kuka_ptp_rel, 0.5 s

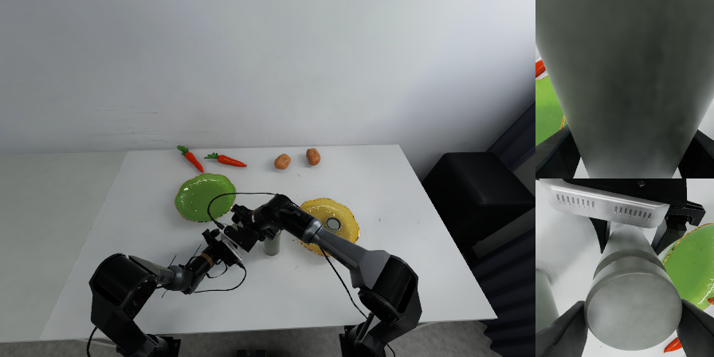R joints 47 97 -85 4 52 -104, 288 32 193, 30 38 -87, 43 76 48, 60. L joints -30 102 -21 1 -55 29, 326 92 63, 78 -49 -39, -62 -61 -48, 61. Camera -69 -17 854, 64 -3 -77, -5 -100 0

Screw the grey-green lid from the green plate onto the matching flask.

R: PTP_REL {A1 0.10, A2 1.62, A3 0.46, A4 0.01, A5 -2.04, A6 0.00}
R: GRIP(20.0)
L: PTP_REL {A1 0.02, A2 0.00, A3 0.00, A4 0.05, A5 0.02, A6 0.01}
L: GRIP(19.9)
